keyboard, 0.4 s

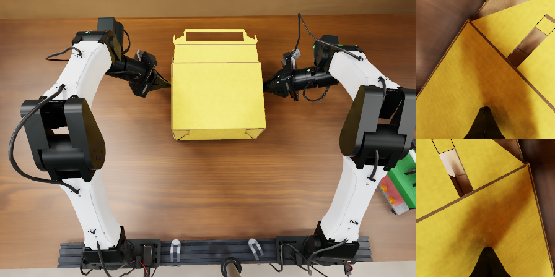R 161 706 385, -88 47 4, 44 85 -28, 0. L -111 684 384, 71 70 7, 54 -61 58, 0. Camera 791, 0 95 31, 100 0 0

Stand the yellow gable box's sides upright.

R> d3 r16 s9 i7 q4 l1 L> r18 s12 i6 e3
